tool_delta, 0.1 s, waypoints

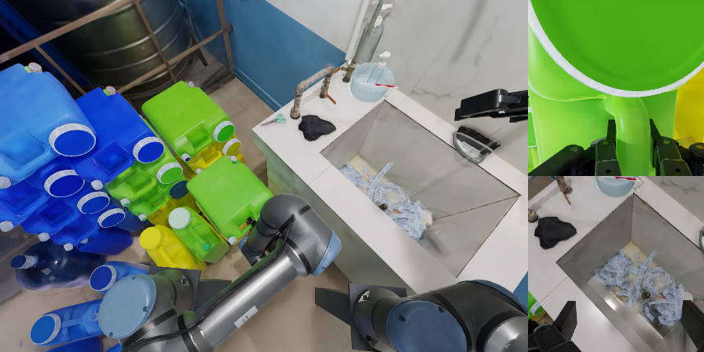R 383 348 268, 4 89 45, 100 0 -8, 88. L -108 1106 257, -63 29 72, 19 96 -22, 26. Camera 753, -4 91 41, 100 4 0

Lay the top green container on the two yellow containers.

L497513504498500501474
